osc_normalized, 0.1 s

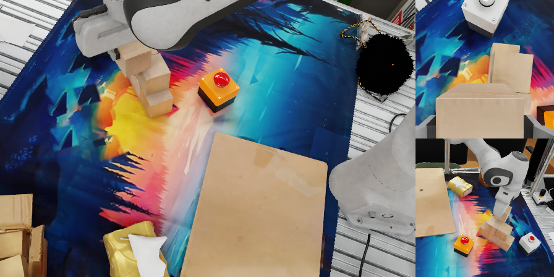R 585 -10 180, 1 -2 -100, -61 -79 2, 58. Camera 372 437 737, 1 -49 -87, -93 -32 17

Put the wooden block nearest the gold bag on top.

[0.001, -0.044, -0.003, 0.006, 0.005, -0.018, 0.56]
